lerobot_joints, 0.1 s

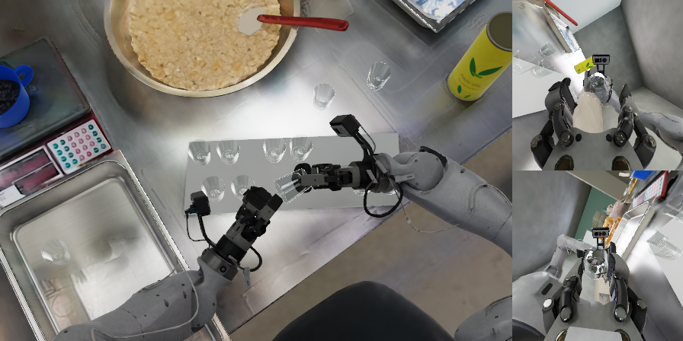R joints -78 -31 65 -96 44 -37 42, 408 -172 216, 39 90 18, 43 0 -90, 43. L joints 170 78 -126 -94 -43 -50 53, 408 -107 217, 37 -91 18, -43 1 90, 81. Camera 194 53 1194, 27 -16 -95, -51 -86 0
{"right_j1.pos": -77.6, "right_j2.pos": -31.2, "right_j3.pos": 65.0, "right_j4.pos": -96.3, "right_j5.pos": 44.2, "right_j6.pos": -37.0, "right_j7.pos": 41.6, "right_grip.pos": 35, "left_j1.pos": 170.0, "left_j2.pos": 77.9, "left_j3.pos": -126.3, "left_j4.pos": -94.0, "left_j5.pos": -42.8, "left_j6.pos": -50.2, "left_j7.pos": 52.6, "left_grip.pos": 67}

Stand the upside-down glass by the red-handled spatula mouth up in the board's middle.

{"right_j1.pos": -77.6, "right_j2.pos": -31.2, "right_j3.pos": 65.0, "right_j4.pos": -96.3, "right_j5.pos": 44.2, "right_j6.pos": -37.0, "right_j7.pos": 41.6, "right_grip.pos": 0, "left_j1.pos": 170.4, "left_j2.pos": 79.8, "left_j3.pos": -127.0, "left_j4.pos": -92.9, "left_j5.pos": -44.3, "left_j6.pos": -49.5, "left_j7.pos": 52.5, "left_grip.pos": 68}
